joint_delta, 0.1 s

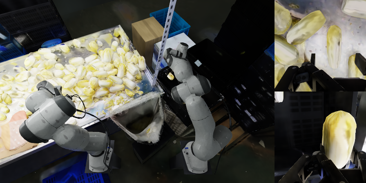R joints 36 51 -39 -81 46 109 -47, 678 -217 73, -14 22 -96, -53 81 27, 46. L joints -1 -6 45 -148 5 143 -10, 320 663 123, 0 -2 -100, -77 64 -1, 74. Camera -174 44 1228, 50 3 -87, 1 -100 -3

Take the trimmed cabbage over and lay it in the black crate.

R492508502518498494500460 L500514506507491506514499
